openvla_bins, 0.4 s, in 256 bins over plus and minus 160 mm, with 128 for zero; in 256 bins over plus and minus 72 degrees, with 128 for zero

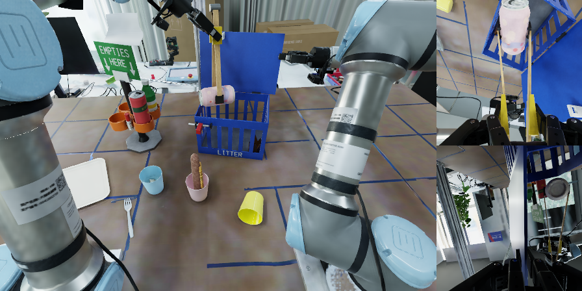R 237 -339 824, -100 -6 6, -9 52 -85, 13. L -8 -341 679, 72 45 52, -25 -53 81, 45. Camera 651, -2 -73 -68

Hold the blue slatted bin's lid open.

128 128 128 128 128 128 39 120 120 128 107 112 115 16
